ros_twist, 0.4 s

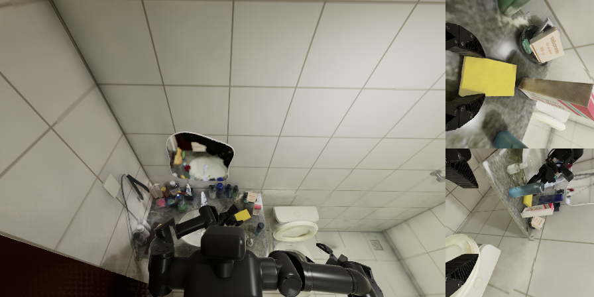R 173 -529 123, 70 56 -44, 62 -78 0, 105. L 402 -118 25, 35 -60 -72, -86 -51 1, 63. Camera -99 9 1309, 68 0 -73, 1 -100 1

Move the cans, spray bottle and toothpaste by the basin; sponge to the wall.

right_twist: {linear: {x: 0.000, y: 0.000, z: 0.000}, angular: {x: 0.00, y: 0.00, z: 0.00}}
right_gripper: {position: 0.105}
left_twist: {linear: {x: -0.007, y: 0.094, z: 0.055}, angular: {x: 0.00, y: -0.01, z: 0.00}}
left_gripper: {position: 0.022}
